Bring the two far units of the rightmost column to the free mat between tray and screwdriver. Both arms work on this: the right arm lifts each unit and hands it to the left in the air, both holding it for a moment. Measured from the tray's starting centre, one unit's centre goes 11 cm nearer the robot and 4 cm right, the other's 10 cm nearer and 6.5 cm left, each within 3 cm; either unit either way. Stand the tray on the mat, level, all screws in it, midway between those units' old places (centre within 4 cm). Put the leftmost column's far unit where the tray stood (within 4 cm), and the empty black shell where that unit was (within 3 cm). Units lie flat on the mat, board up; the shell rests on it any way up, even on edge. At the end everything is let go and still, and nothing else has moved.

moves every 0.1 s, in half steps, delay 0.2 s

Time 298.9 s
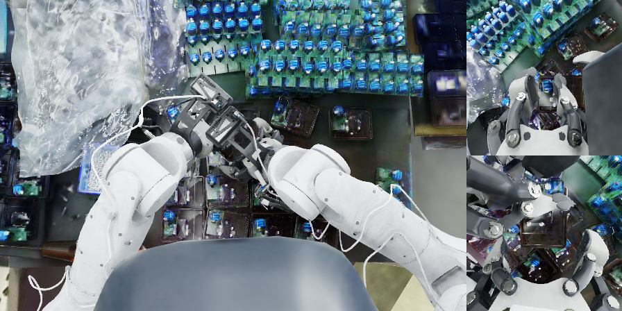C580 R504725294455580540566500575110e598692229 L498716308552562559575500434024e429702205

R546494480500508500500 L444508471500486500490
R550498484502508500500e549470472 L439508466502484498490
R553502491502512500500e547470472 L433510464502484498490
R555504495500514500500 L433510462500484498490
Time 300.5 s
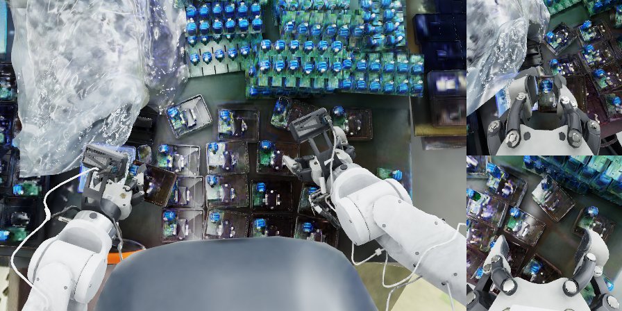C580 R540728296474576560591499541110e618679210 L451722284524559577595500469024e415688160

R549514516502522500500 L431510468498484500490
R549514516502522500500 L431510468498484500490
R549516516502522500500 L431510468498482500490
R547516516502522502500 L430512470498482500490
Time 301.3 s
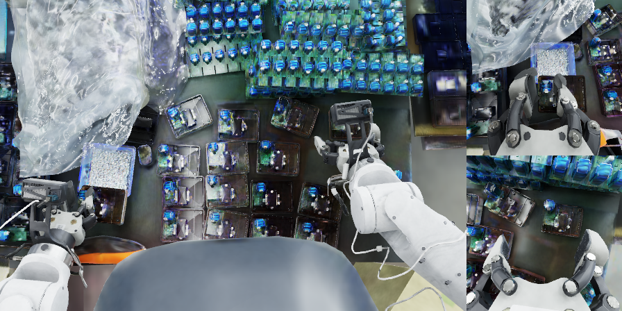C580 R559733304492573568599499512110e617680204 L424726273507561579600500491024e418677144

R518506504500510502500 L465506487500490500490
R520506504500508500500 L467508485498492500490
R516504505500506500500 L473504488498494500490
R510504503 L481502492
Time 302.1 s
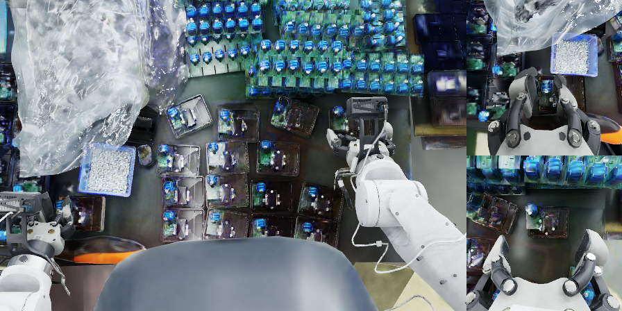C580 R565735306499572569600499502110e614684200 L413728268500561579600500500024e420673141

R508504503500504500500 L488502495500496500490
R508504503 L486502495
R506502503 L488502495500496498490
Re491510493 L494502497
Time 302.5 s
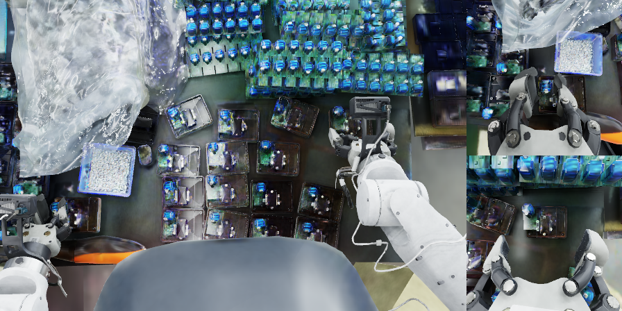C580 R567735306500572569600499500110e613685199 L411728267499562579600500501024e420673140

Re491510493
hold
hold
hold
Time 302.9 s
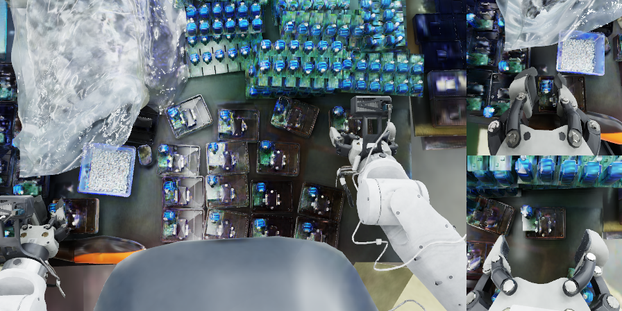C580 R567735307500572570600499500110e611687198 L410728267498562579600500502024e421673140

R499520506 L498516500
R499538514500502500500 L498532500
R497546516 L502538498
R497540512 L504532498
R497532508 L504528500
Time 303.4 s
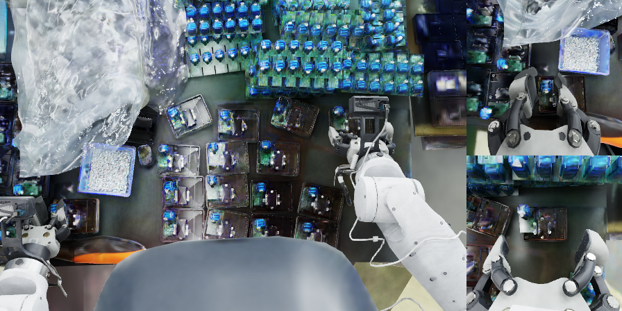C580 R567740308501572569600499499110e610688199 L409732267498561579600500503024e421673141

R499524506 L502522500
R498516504 L502514500
R498512504 L502512500
R498512504 L504512500
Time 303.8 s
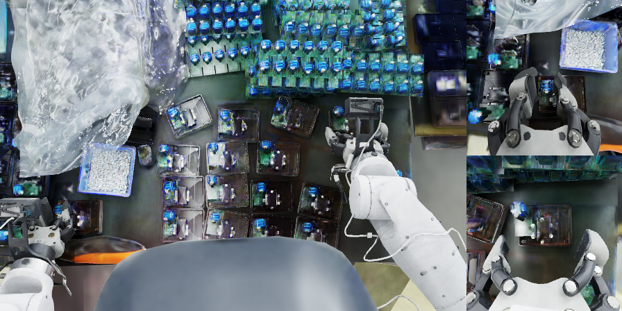C580 R567746309501572569600499499110e607691199 L409737267498562579600499503024e421675142

R500512502 L504512500
R498510502 L502510500
R498512500 L502510502
R498512502 L502510500
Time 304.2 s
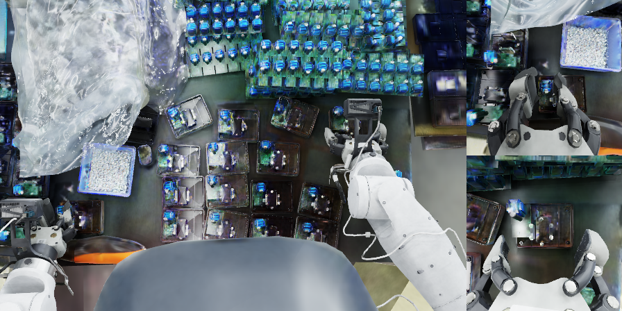C580 R567749310501572569600499499110e606691199 L410739267498562579600499503024e421675142

R498508502 L502506500
L502504500
L502504500
L502504498
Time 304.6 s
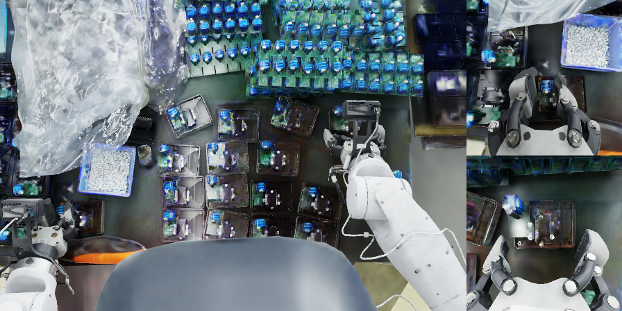C580 R567751310501572569600499499110e606692199 L410740267498561579600499503024e421676142

L502504498
L502504498
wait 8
R500500500500500500460 L502502498498500500523
R500500500500500500460 L502502498498500500523
R500500498500500502460 L500502500500500500520
R500502498500500502460 L498498502502500502505
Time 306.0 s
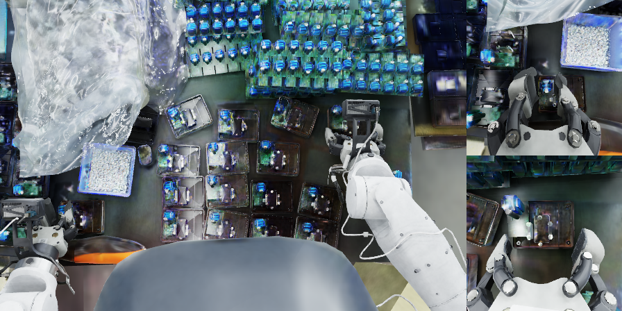C580 R567751310501572570600499499100e605692199 L410741267498562579600499503034e421676143

R500502498498500500460
hold
hold
L504468500
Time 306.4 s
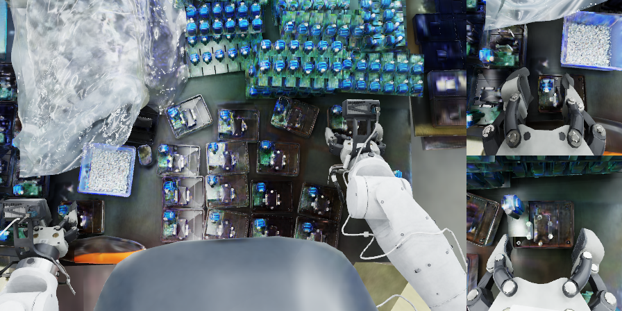C580 R567751310501572570600500499100e605692199 L410741267498562579600500503046e421676142

L506440499
L502448500
R501470494 L523454510502508500500
R501438490 L548446520500514500500
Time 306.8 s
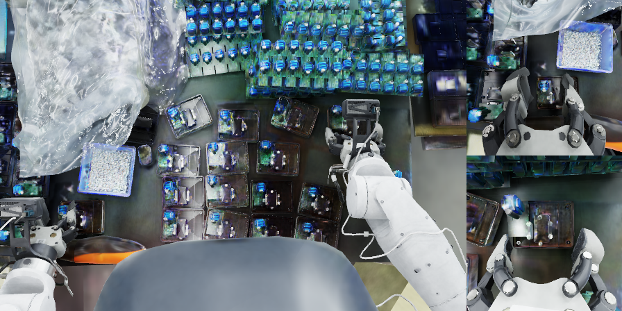C580 R567751310501572569600500499100e606692199 L411734267498561579600500503046e421674141

R488420495504496500460 L556452527502516500500
R476422494504490500460 L552472527504512498500
R473428492502488500460 L544486522504512500500
R461440492504484498490 L552486527504514500500
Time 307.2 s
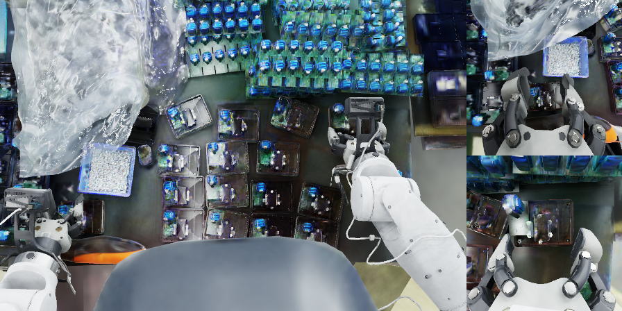C580 R565741308499573568600500501096e609689199 L419726270504561579600499495046e419675142

R442450493504480500490e499502510 L559488531502516500500
R456470496502484500490e493506505 L542490522502510500500
R454476498504484500490 L544488524504512500500
R440480495502478500490 L558490527502514500500
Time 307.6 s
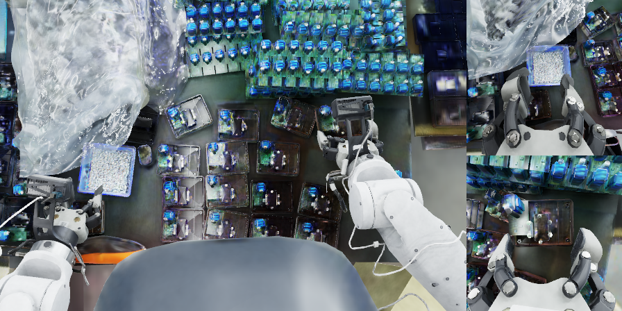C580 R557731305492573568599500513096e612687201 L429724275511560579599499486046e417678146

R424482493502474500490 L567488534502518500500
R426484495504474500490 L567486534504518500500
R424488493502474502490 L568482530504520500500
R426488493502474500490 L572480525502520500500
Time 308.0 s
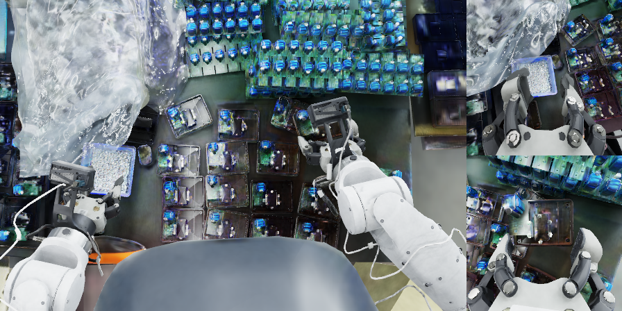C580 R545729303481573566596500528096e610688204 L440722280519559579597499477046e416683153

R426488497504474500490 L571476518500522502500e500530544
R426488495502472500490 L571470514500524502500
R426490495502474500490 L567462512500524500500
R426488497504474502490e466522525 L568462506500524500500
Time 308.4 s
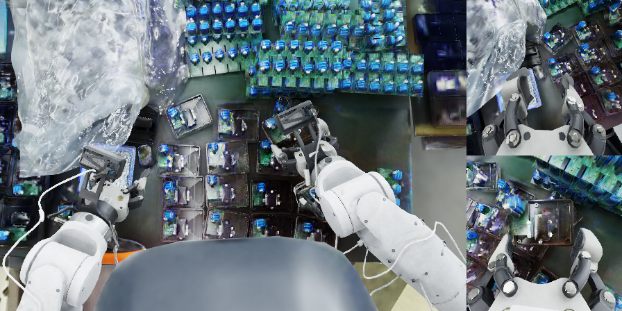C580 R530728300469573561589500546096e607691209 L454718284530559575593500463046e415689161

R426490495502474502490e464524525 L566462504500524502500
R434490496502478500490 L564464502500524502500
R456490500502486500490 L542474504502516502500
R464490501502488500490 L532480503502512500500
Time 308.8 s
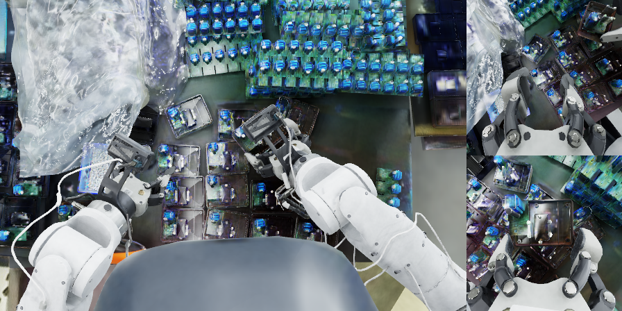C580 R515727298458573554579500561096e601695214 L468712285542561568585499448046e414694170

R464492499502486500490 L532482501500512500500
R464492499502486502490 L532482503500512502500
R472494501502490500490 L526484502500510502500
R482494502 L518490502
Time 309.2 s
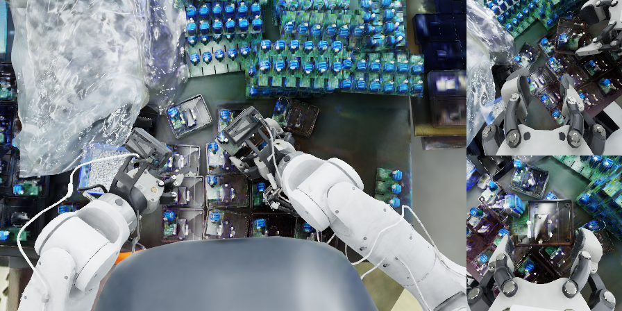C580 R507726297452573550572500569096e598696218 L475708285547561564580500440046e414696177

R484492503502496500490 L514494501500504500500
R486494503502496500490 L512494501
R486494503502494502490 L512494501500504500500
R486494501 L512494501500506500500
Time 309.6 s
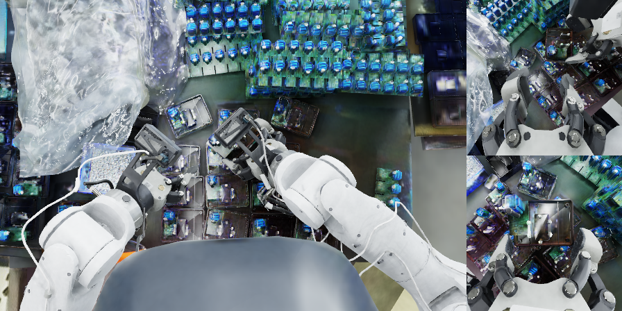C580 R504726297450573548569500572096e596697220 L478706285550561561578500437046e415698181

R488492503502496500490 L512494501
R486492503 L510496501500504500500
R490494505502496500490 L508496501
R494496503
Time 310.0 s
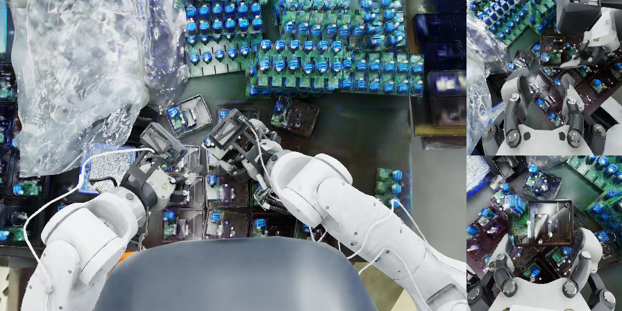C580 R501726296449573546567500574096e595697221 L481704285552561560576500435046e415698183

R499496506
R499494506
R499494506
R499494506
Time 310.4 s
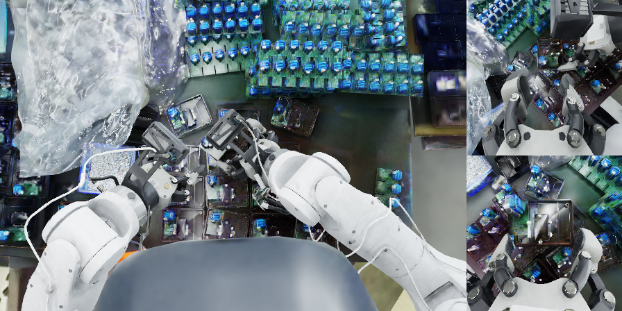C580 R500726296448573545566500575096e594697222 L481704285552561559575500434046e416698184

R500494504
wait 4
L507512511
L514522519
L522532528
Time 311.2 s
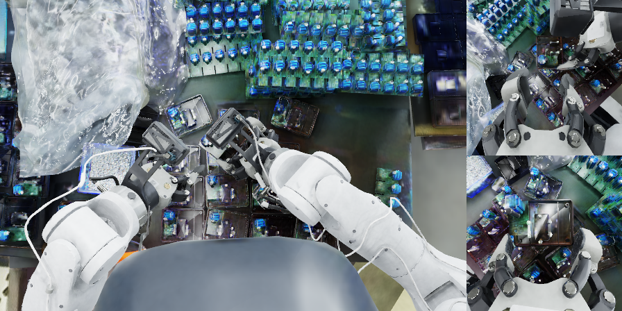C580 R500725297448572546566500575096e594697222 L482705285552561559575500434046e416699185

L525534530500498500500
L518526522
L517518518
L515516517
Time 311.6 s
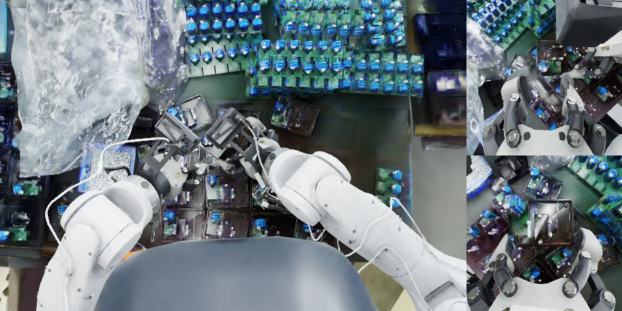C580 R500725297448572546566500575096e594697222 L485710290551562560576500435046e419700188

L515516517
L511514513
L507508509
L505506507
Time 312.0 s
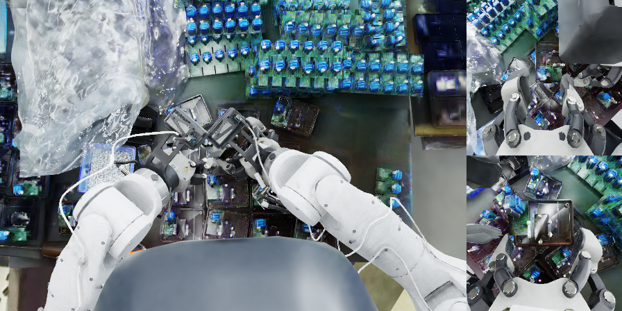C580 R500725297448572546566500575096e594697222 L488714294551562560576500435046e421701190

L507504509
L507506509
L507506509
L505508509
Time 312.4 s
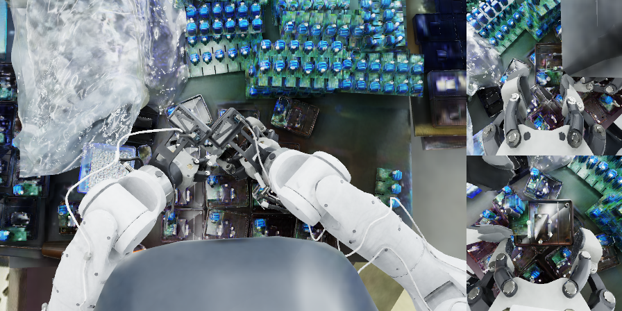C580 R500725297448572546566500575096e594697222 L489715295551562560576500435046e422701192

L503504506
hold
hold
hold
